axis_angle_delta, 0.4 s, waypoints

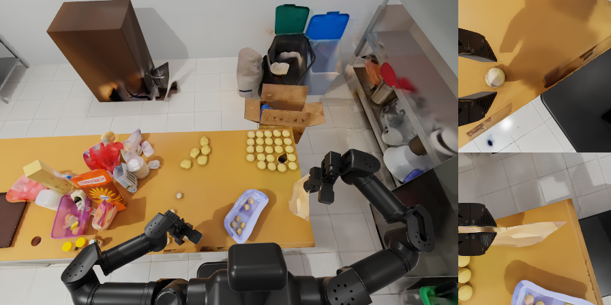R 393 -312 240, 0 0 -100, 27 96 0, 9. L 245 285 42, 1 0 -100, -83 56 -1, 50. Camera 53 54 1228, 49 0 -87, -4 -100 -2

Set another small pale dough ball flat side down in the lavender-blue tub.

right position: 0.0 0.0 0.0; gripper: 0.0
left position: -0.2 0.1 -2.3; rotation: 0.06 1.00 0.05 0.6; gripper: 2.0
